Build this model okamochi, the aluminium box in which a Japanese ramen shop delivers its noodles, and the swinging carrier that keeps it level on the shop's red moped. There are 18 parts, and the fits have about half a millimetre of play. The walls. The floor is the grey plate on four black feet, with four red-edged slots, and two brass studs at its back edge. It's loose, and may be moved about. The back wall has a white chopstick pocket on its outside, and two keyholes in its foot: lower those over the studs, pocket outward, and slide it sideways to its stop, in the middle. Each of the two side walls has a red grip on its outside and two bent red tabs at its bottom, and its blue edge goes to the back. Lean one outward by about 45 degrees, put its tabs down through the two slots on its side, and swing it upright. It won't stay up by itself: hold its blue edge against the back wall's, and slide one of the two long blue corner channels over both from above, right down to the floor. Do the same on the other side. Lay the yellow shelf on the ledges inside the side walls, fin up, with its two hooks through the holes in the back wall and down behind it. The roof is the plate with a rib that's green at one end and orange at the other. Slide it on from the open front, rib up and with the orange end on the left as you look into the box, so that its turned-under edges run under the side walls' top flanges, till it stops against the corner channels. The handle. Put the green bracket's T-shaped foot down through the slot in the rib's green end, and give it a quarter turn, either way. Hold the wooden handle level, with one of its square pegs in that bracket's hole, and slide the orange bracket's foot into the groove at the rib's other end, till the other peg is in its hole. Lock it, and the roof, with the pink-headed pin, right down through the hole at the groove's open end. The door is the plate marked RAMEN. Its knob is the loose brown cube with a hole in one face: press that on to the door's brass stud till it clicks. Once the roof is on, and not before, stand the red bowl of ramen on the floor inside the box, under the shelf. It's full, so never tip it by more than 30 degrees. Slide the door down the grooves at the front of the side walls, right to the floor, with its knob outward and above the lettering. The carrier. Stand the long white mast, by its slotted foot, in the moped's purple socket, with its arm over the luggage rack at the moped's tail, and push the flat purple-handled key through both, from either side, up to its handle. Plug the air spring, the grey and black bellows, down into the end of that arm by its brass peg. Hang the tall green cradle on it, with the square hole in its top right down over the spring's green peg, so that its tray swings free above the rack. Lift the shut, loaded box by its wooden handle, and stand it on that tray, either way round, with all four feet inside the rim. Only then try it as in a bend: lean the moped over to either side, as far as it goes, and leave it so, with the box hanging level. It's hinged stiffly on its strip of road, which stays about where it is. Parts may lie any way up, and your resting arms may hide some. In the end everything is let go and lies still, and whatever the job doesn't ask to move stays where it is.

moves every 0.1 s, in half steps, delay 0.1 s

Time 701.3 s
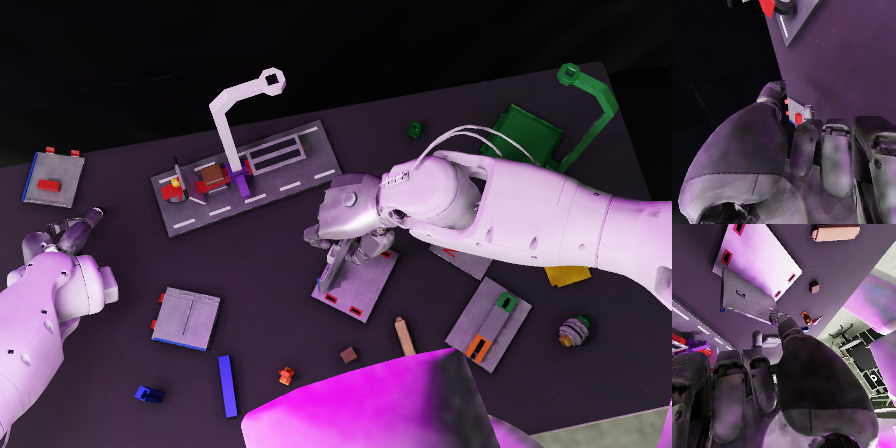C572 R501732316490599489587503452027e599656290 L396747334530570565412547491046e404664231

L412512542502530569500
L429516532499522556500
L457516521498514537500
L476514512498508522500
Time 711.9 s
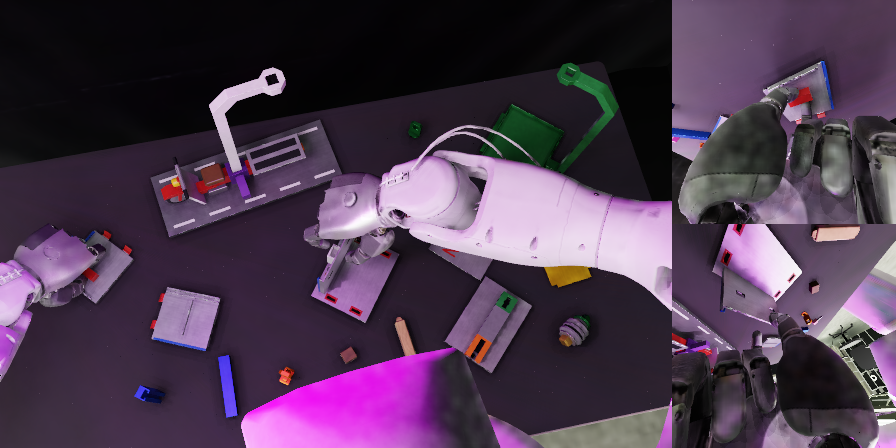C572 R501732316490599489587503452027e599656290 L401758312490599510530494595013e404653235

hold
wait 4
R489490495503502505500 L500486500
R480480490506504510500 L500470500
R456458480509510521500 L527454501488494491490
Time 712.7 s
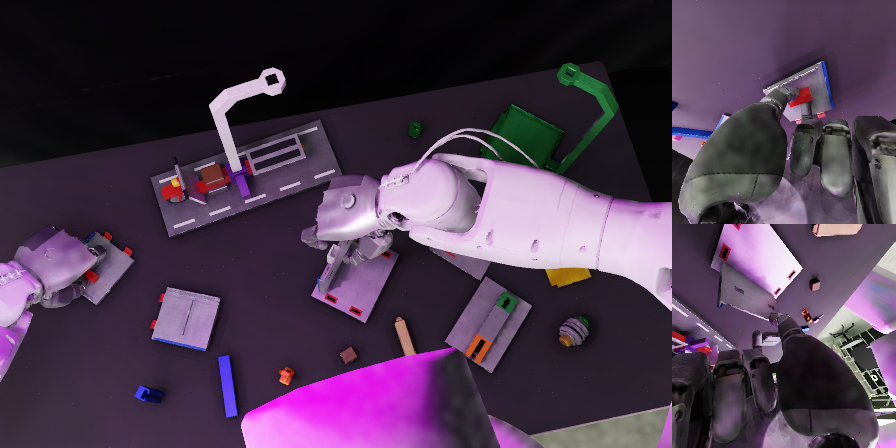C572 R499730315487599491587507451027e600657290 L401755312490599509530494595013e404651235

R436442470512516532500 L556450499477488479490
R427430464515518537493 L581450501470482473490
R422426460517520538493 L592456498463480469490
R432436467514516533500 L600456498461480467490
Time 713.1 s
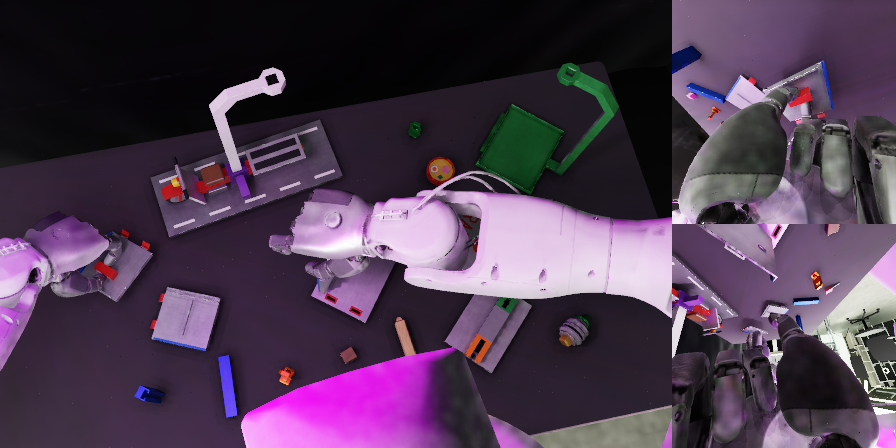C572 R484716308461592506573535442023e601659289 L417746311509598485519513597013e404646235

R444448470511512528500 L600458498461480467490
R462466481507508519500 L600458498461480467490
R476478487503504511500 L598458498459478466490
R489490495 L599460496459480466490
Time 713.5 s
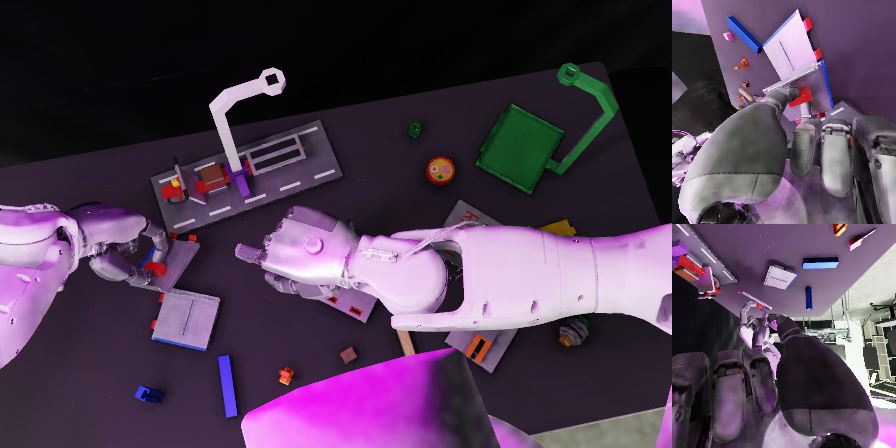C572 R475708303449585513564548439022e599662289 L438737310538584461510538592013e407645240

R497498497 L599460496461480467490
L588466497464482472490
L575470498469484475490
L552480500480490482490e501518502
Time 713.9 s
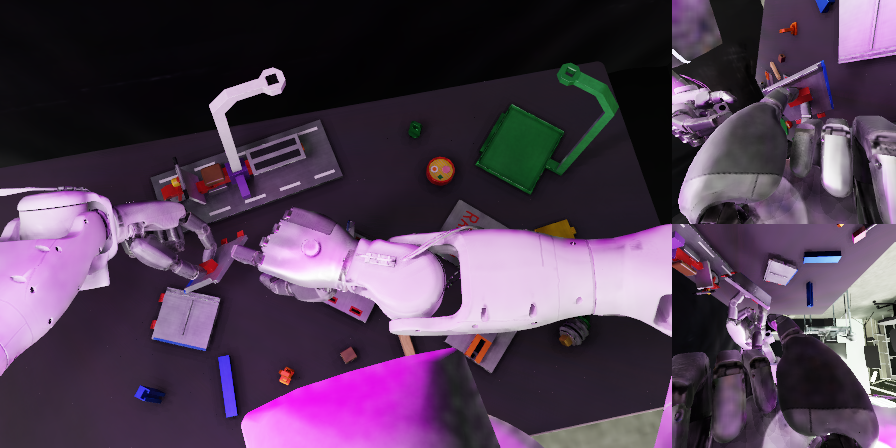C572 R475708303448584513563548439022e599662289 L457729309561560448509560580013e410647244

L531488500488494491490e499518498
L512494501495496496490
L502496501
hold
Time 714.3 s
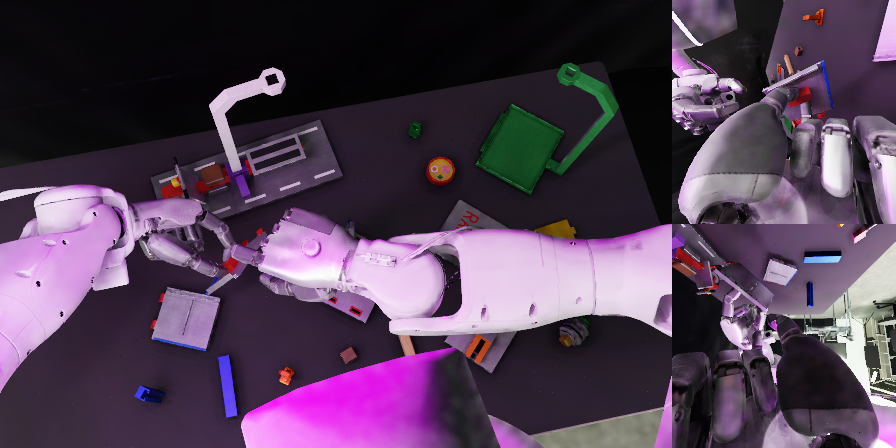C572 R475708303448584514563549439022e598663289 L461728308564555446510564577013e410649245

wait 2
R491514504498502499500
R482526505497506497500
R474540505497506497500
R467552506496504499500
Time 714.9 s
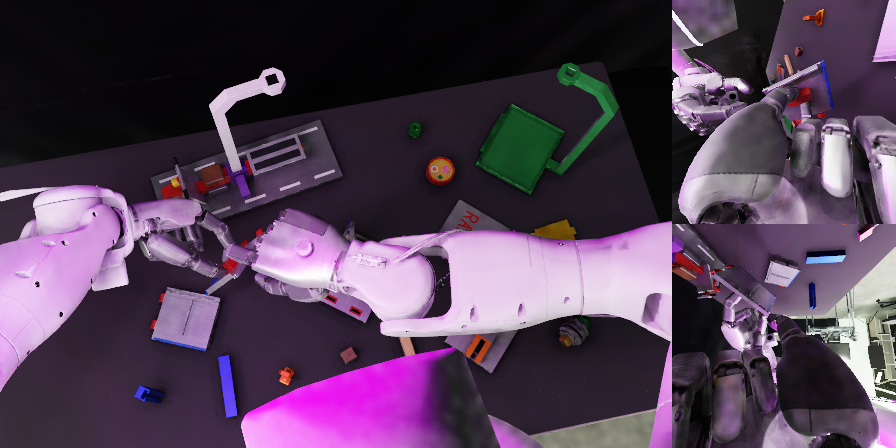C572 R471713304450585514562547437022e595665290 L461728308564555446510564577013e410649245

R474540503
R485524502
R489512501500500500490
R493506496500500500490e495518495
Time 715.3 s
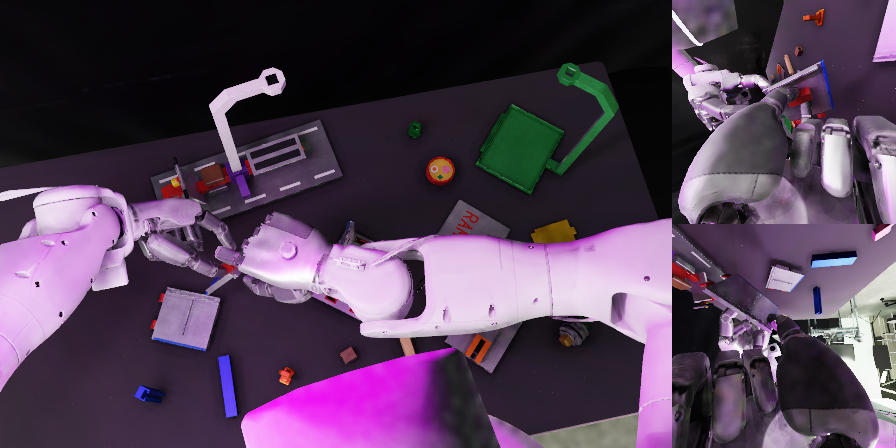C572 R467719305450585513561546436016e590669290 L461728309564555447510564577013e410649245

R497502497500500500485e500518494
R498502499500500500489
hold
hold
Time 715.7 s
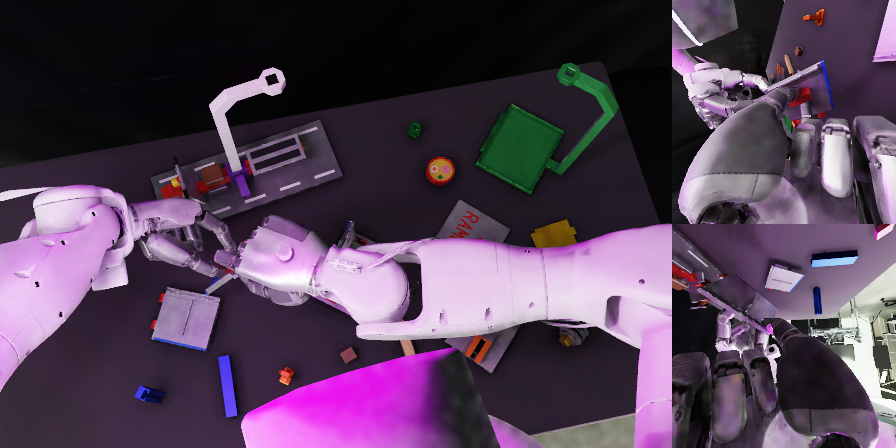C572 R467719304450585514561546436005e589671289 L461728309564555447510564577013e410649245

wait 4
L500500500500500500514
hold
hold
L500500500500500500490
